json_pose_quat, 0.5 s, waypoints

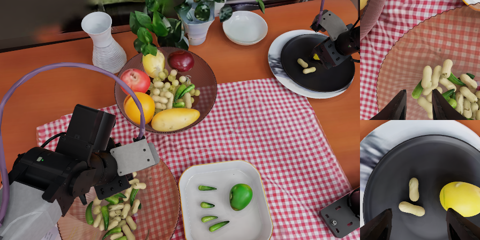R 378 -549 84, 45 0 -89, 18 -98 9, 53. L 311 61 123, 16 -32 -93, -98 7 -19, 24. Camera 117 25 698, 38 -19 -91, -45 -89 0
{"right": {"position": [0.378, -0.549, 0.084], "rotation": [0.023, 0.967, 0.100, 0.232], "gripper": 0.053}, "left": {"position": [0.311, 0.061, 0.123], "rotation": [0.051, 0.660, -0.728, 0.175], "gripper": 0.024}}

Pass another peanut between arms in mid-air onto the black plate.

{"right": {"rotation": [0.020, 0.969, 0.100, 0.226], "gripper": 0.052}, "left": {"position": [0.318, 0.071, 0.091], "rotation": [0.037, 0.659, -0.736, 0.150], "gripper": 0.023}}
